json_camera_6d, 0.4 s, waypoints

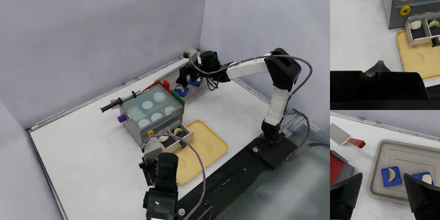R 94 -177 1136, -73 -17 66, 60 -62 51, 88. L -55 207 794, -37 -27 89, 90 -33 28, 0. Camera 903, 0 -65 -76
{"right": {"position": [0.094, -0.177, 1.136], "rotation": [-0.320, -0.770, -0.553, 0.600, -0.616, 0.510], "gripper": 0.088}, "left": {"position": [-0.055, 0.207, 0.794], "rotation": [-0.218, -0.903, -0.370, 0.901, -0.332, 0.279], "gripper": 0.000}}

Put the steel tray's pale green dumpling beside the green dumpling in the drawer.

{"right": {"position": [0.094, -0.151, 1.228], "rotation": [-0.291, -0.741, -0.605, 0.521, -0.653, 0.550], "gripper": 0.089}, "left": {"position": [-0.055, 0.207, 0.794], "rotation": [-0.217, -0.903, -0.371, 0.901, -0.332, 0.280], "gripper": 0.000}}
